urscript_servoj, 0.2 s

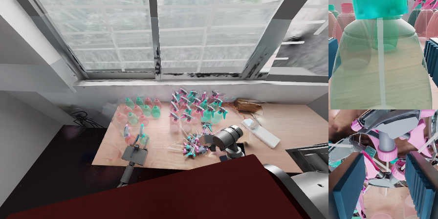R joints 98 -99 66 121 -13 -124 27, 208 -331 117, 16 -4 -99, 18 98 -1, 33. L joints -60 -99 126 -78 -6 -34 29, 346 91 96, 90 -44 -1, -44 -90 -1, 66. Torso joints 194. Base. Head -11 51. Camera 60 -15 754, 61 -12 -78, -20 -98 0
servoj([1.7143, -1.7361, 1.1568, 2.1127, -0.2323, -2.1686, 0.4636]) # right
rq_move(141) # right
servoj([-1.0391, -1.7287, 2.2056, -1.3653, -0.0974, -0.5902, 0.5122]) # left
rq_move(27) # left
set_torso([0.194])
set_base([0.000, 0.000, 0.0000])
set_head([-0.1995, 0.8985])

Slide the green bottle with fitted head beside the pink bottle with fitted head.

rq_move(144) # right
servoj([-1.0603, -1.7044, 2.2380, -1.3409, -0.1674, -0.6196, 0.5482]) # left
rq_move(52) # left
set_base([0.000, 0.000, 0.0001])
